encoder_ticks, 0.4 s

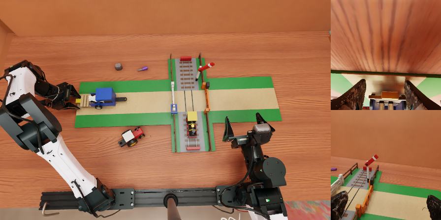R joints 7 2 0 -2 1 -2, 245 -226 183, 99 9 -5, 9 -99 5, 96. L joints 31 141 116 -80 23 -57, 385 406 22, -1 -46 -89, 100 2 -2, 51. Camera 61 35 795, 34 -1 -94, -3 -100 0
2123,2066,2052,2028,2055,2020,96,2399,3656,3369,1135,2306,1395,51

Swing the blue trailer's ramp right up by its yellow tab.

2123,2066,2052,2028,2055,2020,96,2388,3629,3350,1141,2308,1384,11
